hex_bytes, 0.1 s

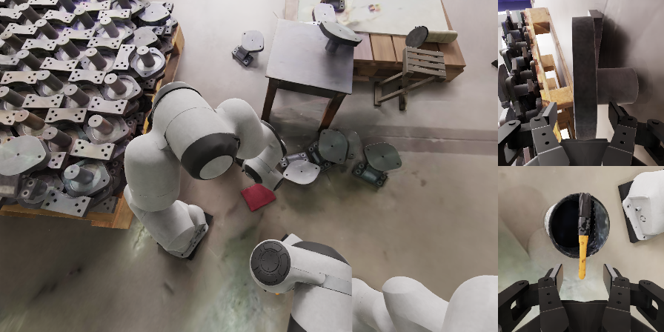R 107 682 -105, 23 95 -21, 70 -31 -65, 47. L -112 873 419, -69 30 65, 11 94 -32, 59. Camera 960, 0 94 34, 100 0 0

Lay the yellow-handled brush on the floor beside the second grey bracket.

80080080080080080073C7FE8047938058097FB4DC
